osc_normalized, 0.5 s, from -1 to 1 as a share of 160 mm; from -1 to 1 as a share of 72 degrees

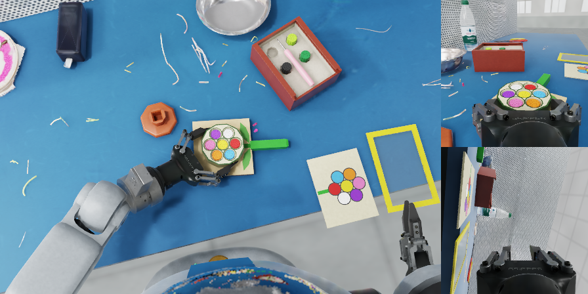R 163 -370 111, 97 1 25, -25 15 96, 33. L 358 -45 21, 41 -85 -33, -90 -44 0, 90. Camera 80 2 1021, 27 -4 -96, -13 -99 0

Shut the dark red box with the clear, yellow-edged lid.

[-0.089, -0.254, -0.314, 0.094, 0.156, 0.040, 0.33, 0.000, 0.000, 0.000, 0.000, 0.000, 0.000, 0.03]
